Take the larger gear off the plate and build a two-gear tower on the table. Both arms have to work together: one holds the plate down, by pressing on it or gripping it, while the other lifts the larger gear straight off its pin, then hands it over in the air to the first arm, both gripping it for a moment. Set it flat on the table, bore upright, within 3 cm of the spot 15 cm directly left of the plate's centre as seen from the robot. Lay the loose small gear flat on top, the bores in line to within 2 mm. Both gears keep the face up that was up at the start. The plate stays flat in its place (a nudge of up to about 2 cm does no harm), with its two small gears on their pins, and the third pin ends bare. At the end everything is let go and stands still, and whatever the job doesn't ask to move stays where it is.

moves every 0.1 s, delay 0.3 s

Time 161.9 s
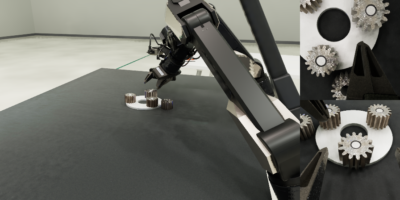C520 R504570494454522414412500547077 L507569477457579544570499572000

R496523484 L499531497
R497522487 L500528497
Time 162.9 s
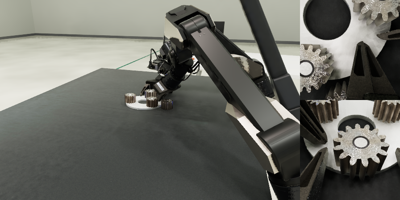C520 R501581486455522414411500547077 L507582477456578544569498572000

L500505497
L500504497
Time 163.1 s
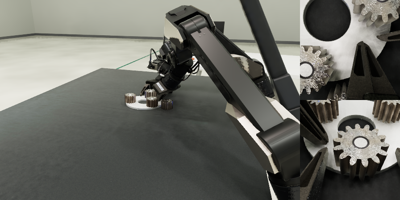C520 R501581486455522414412500547077 L507582477456578545569498572000

L500504498
L500504498
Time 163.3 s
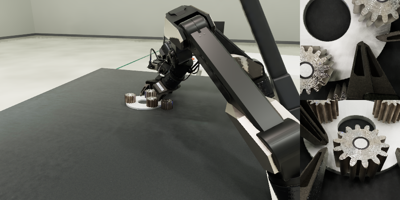C520 R501581485455522414412500547077 L507582477456578545569498572000

R500500500500500500460 L500504497
R500500500500500500460 L500504498
R500500500500500500460 L500504497
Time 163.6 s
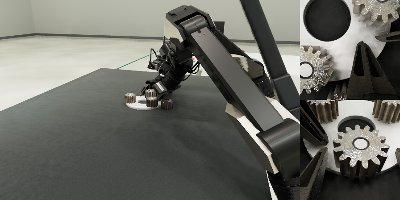C520 R501581485454522414412500547077 L507582477456578545569498572000

R500500500500500500460 L500504497
R500500500500500500460 L500504498
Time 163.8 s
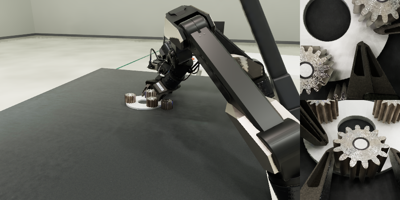C520 R501581485455522414412500547056 L507582477456578545569498572000

R500500500500500500460 L500504498
L500504498
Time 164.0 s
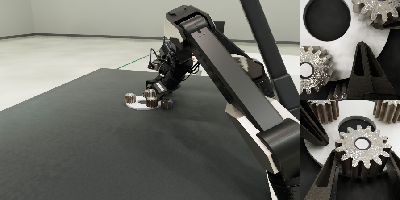C520 R501581485455522414412500547050 L507582477456578545569498572000

L500504498
L500504498
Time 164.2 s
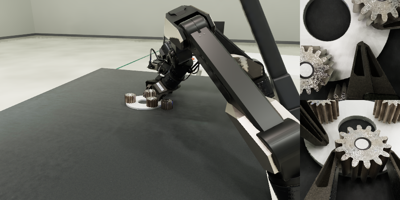C520 R501581485455522414412500547050 L507582477456578545569498572000

L500504498
L500504498
L500504498
L500504498
L500504498
R499498499 L500504498
R499496498 L500504497
R498492498 L500504498
R498489497 L500504498
R498483498 L500504498
R498479498 L500504498
R498474498500499504490 L500504498
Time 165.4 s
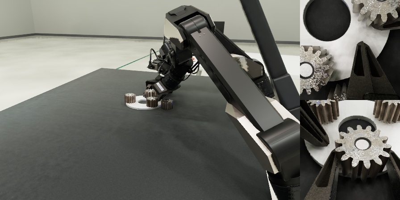C520 R501581485454524414412502547050 L507582477456578545569498572000

R498473499500499504490 L500504498
R499475500499499503490 L500504498
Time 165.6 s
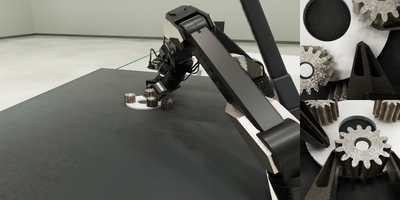C520 R501580485454525415412503548050 L507582477456578545569498572000

R499477500499499503490 L500504498
R499481500500498503490 L500504498
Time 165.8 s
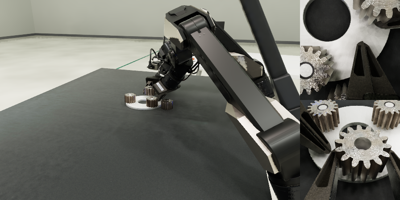C520 R501577485454525415412503548050 L507582477456578545569498572000

R499483500500498504490 L500504498
R499486500499499504490 L502494496
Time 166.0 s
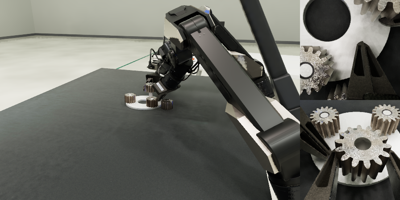C520 R501574485454525415412503548050 L507582477456578545569498572000

R499490500499499503490 L503484495
R500492500 L505466495
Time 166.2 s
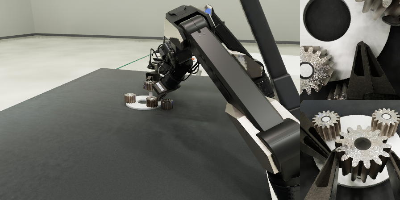C520 R501572485454525415412503548050 L507582477456578545569498572000

R500493500 L506448498
R496492492500504503490 L505432503506499501540
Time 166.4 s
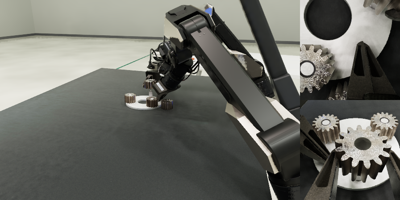C520 R500571485454524415412502548050 L507582476456579543570499572000

R493492483500509503490 L502425503507497501540
R495494479500508503490 L489448508506494501540
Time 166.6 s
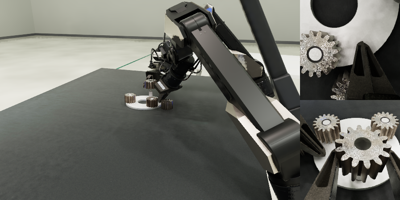C520 R501571485454524415412503548050 L509580473457582539570503571000

R498495481499506502490 L478471515505491501535
R498496490499503502490 L479493513503493501521
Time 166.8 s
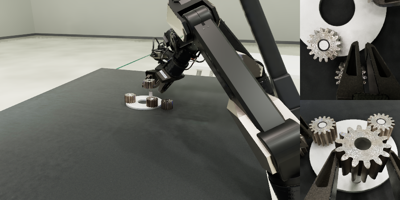C520 R499571484449524417415502553050 L510569472457581539570502572021

R500497495 L489506511502497501508
R499497500 L496503507
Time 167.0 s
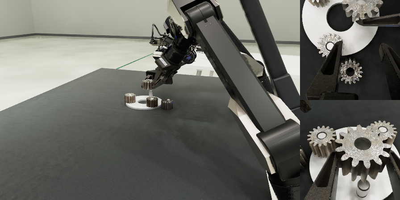C520 R498570480444524421418501558050 L508559474455580540567500574052

R499497500 L498495506
R499496500 L499490505503499500500
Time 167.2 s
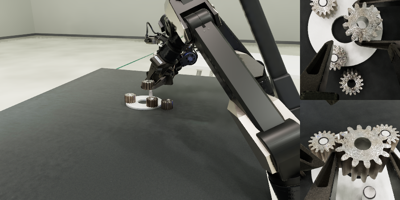C520 R498570478443523421419501559050 L504560475453579538564501577066

R499496500 L499490504503499500500
R499496500 L499491504503500500500
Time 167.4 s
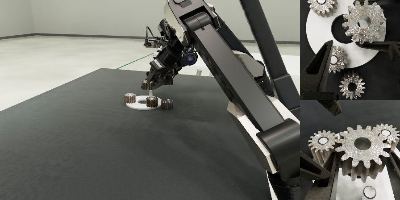C520 R498570478443523421419501559050 L504563476453580537563502577066

R500497500 L499491503503500500500
R500498500 L499492502
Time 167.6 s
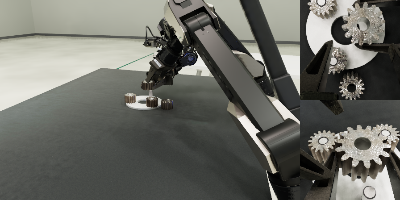C520 R498570478443523421419501559050 L503562476453580537563501577066

L500495502
L500495501
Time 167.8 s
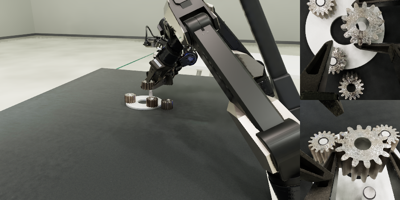C520 R498570478443523421419501559050 L503562476453580538564501577066

L500497501
L500498501
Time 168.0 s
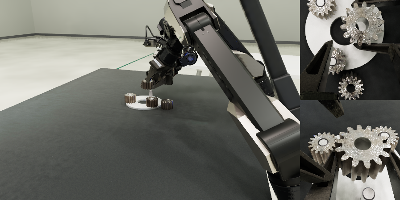C520 R498569478443522421419500559050 L503562477453579538563501577066

hold
hold
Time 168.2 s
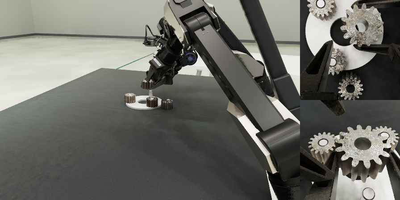C520 R498569478443522421419500559050 L503561477453579538563500577066

hold
hold
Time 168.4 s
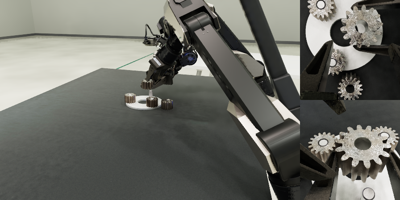C520 R498569478443522421419500559050 L503561477453579539563500578066

L496506504
L492511508
L489517508
L489522507
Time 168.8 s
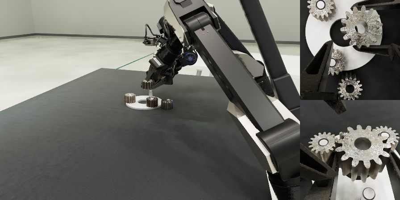C520 R498569478443522421419500559050 L503560477453579539563499577066

L492518504
L494513503
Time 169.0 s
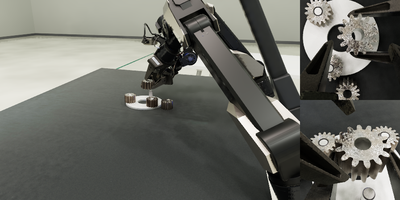C520 R498569478443522421419500559050 L501561479453578541564498577066

L496508501
L497505500
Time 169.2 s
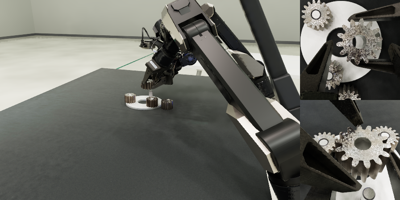C520 R498569478443522421419500559050 L500564480453579540564499577066

L498503500
L498503499
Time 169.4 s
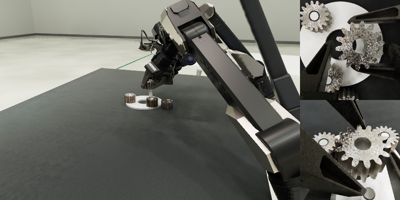C520 R498569478443522421419500559050 L499566481453579540564499577066

L498503499
L499503499
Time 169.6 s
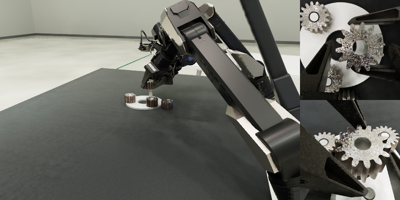C520 R498569478443522421419500559050 L499566481453579540563499577066

L500502499
hold
